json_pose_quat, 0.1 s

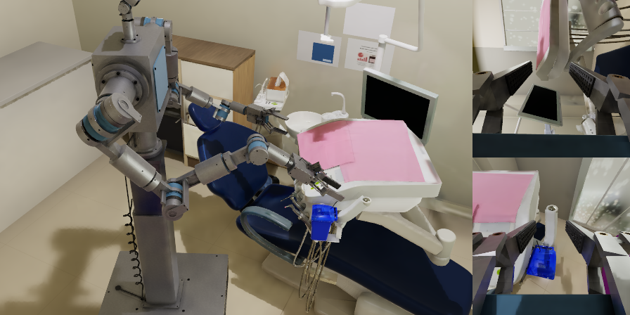R 709 -204 1146, 82 4 -57, 5 -100 -1, 56. L 558 398 1050, 81 -59 -1, 0 1 -100, 68. Base. Camera 410 -1508 2172, -4 82 -56, 100 4 0
{"right": {"position": [0.709, -0.204, 1.146], "rotation": [0.014, -0.886, -0.019, -0.462], "gripper": 0.056}, "left": {"position": [0.558, 0.398, 1.050], "rotation": [0.321, -0.321, 0.633, -0.627], "gripper": 0.068}, "base": [0.000, 0.000, 0.000]}

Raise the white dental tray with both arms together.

{"right": {"position": [0.713, -0.204, 1.143], "rotation": [0.013, -0.886, -0.020, -0.463], "gripper": 0.058}, "left": {"position": [0.563, 0.396, 1.050], "rotation": [0.321, -0.322, 0.633, -0.626], "gripper": 0.070}}
